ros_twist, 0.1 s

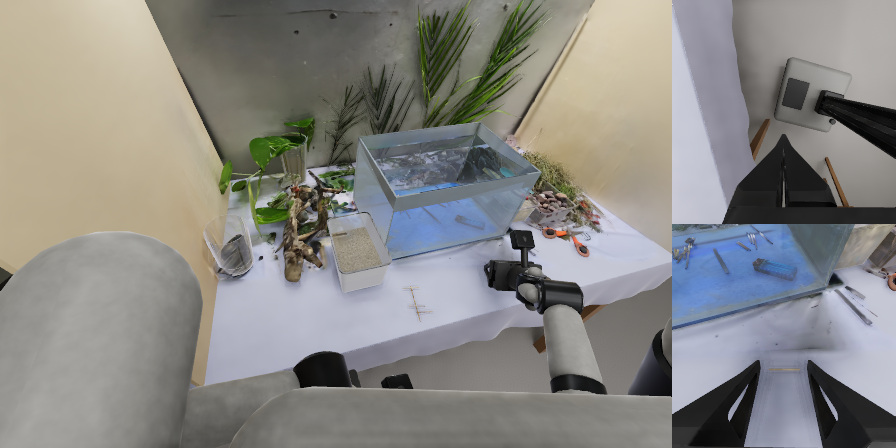R 540 -356 26, 74 0 -67, -1 -100 -1, 57. L 194 27 48, 6 -20 -98, -97 -26 -1, 0. Base. Camera 68 62 663, 70 1 -72, 2 -100 1

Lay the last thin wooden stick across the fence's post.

right_twist: {linear: {x: -0.002, y: -0.001, z: -0.009}, angular: {x: 0.00, y: 0.00, z: 0.00}}
right_gripper: {position: 0.056}
left_twist: {linear: {x: 0.000, y: 0.000, z: 0.000}, angular: {x: 0.00, y: 0.00, z: 0.00}}
left_gripper: {position: 0.000}
cmd_vel: {linear: {x: 0.000, y: 0.000}, angular: {z: 0.00}}
